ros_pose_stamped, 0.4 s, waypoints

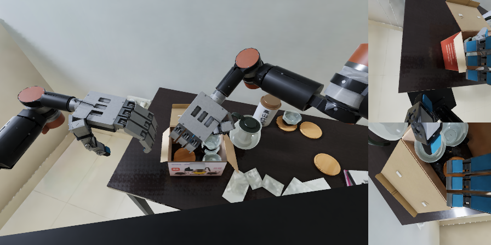R 480 -121 148, 55 -14 -83, 9 -97 22, 25, tips -99 -66 136, -94 -103 131, -67 -118 126, -43 -136 124. L 441 156 190, -2 0 -100, 21 -98 0, 97, tips -102 49 143, -130 164 143, -102 180 142, -69 190 140. Base. Head -8 52. Camera 129 -9 682, 61 -8 -79, -13 -99 0
right_pose: {position: {x: 0.4795, y: -0.1209, z: 0.1476}, orientation: {x: 0.953, y: 0.076, z: 0.279, w: 0.096}}
right_gripper: {position: 0.0253}
right_thumb: {thumb_x: -0.0992, thumb_y: -0.0658, thumb_z: 0.1357}
right_index: {index_x: -0.0939, index_y: -0.1034, index_z: 0.1309}
right_middle: {middle_x: -0.0674, middle_y: -0.1179, middle_z: 0.1263}
right_ring: {ring_x: -0.0430, ring_y: -0.1358, ring_z: 0.1241}
left_pose: {position: {x: 0.4405, y: 0.1556, z: 0.1903}, orientation: {x: 0.994, y: 0.107, z: -0.009, w: 0.001}}
left_gripper: {position: 0.0967}
left_thumb: {thumb_x: -0.1022, thumb_y: 0.0490, thumb_z: 0.1435}
left_index: {index_x: -0.1303, index_y: 0.1641, index_z: 0.1433}
left_middle: {middle_x: -0.1016, middle_y: 0.1803, middle_z: 0.1419}
left_ring: {ring_x: -0.0694, ring_y: 0.1896, ring_z: 0.1396}
base: {forward: 0.0000, left: 0.0000, turn_left: 0.000}
head: {pan: -0.139, tilt: 0.906}

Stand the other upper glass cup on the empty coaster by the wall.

right_pose: {position: {x: 0.4792, y: -0.1206, z: 0.0794}, orientation: {x: 0.953, y: 0.076, z: 0.278, w: 0.097}}
right_gripper: {position: 0.0270}
right_thumb: {thumb_x: -0.0992, thumb_y: -0.0660, thumb_z: 0.1355}
left_pose: {position: {x: 0.4404, y: 0.1557, z: 0.1904}, orientation: {x: 0.994, y: 0.107, z: -0.009, w: 0.001}}
left_gripper: {position: 0.0996}
left_thumb: {thumb_x: -0.1022, thumb_y: 0.0488, thumb_z: 0.1436}
left_index: {index_x: -0.1299, index_y: 0.1636, index_z: 0.1433}
left_middle: {middle_x: -0.1013, middle_y: 0.1797, middle_z: 0.1420}
left_ring: {ring_x: -0.0691, ring_y: 0.1890, ring_z: 0.1396}
head: {pan: -0.137, tilt: 0.904}
